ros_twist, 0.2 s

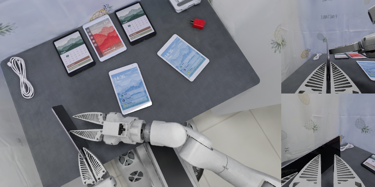R 278 246 134, 49 83 -28, 86 -50 1, 39. L 183 266 106, 99 10 -6, 10 -99 -6, 8. Base. Camera 169 55 774, 18 -8 -98, -41 -91 0

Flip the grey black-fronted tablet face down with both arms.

right_twist: {linear: {x: 0.057, y: -0.035, z: -0.019}, angular: {x: 0.14, y: -0.05, z: 0.01}}
right_gripper: {position: 0.040}
left_twist: {linear: {x: 0.050, y: -0.009, z: -0.002}, angular: {x: 0.71, y: 0.19, z: -0.06}}
left_gripper: {position: 0.000}
cmd_vel: {linear: {x: 0.000, y: 0.000}, angular: {z: 0.00}}
